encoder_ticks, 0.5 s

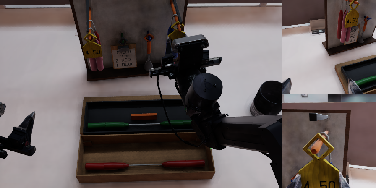R joints 27 119 64 68 16 -5, 529 -76 206, 96 20 17, 20 -98 1, 43. L joints 2 43 27 1 16 4, 310 265 217, 93 -24 -26, -25 -97 0, 64. Camera 4 -1 721, 58 2 -82, 2 -100 -1
2355,3400,2776,2823,2230,1994,43,2068,2532,2358,2056,2230,2089,64

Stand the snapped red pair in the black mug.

2355,3402,2776,2827,2230,1997,62,2068,2532,2358,2056,2230,2089,64
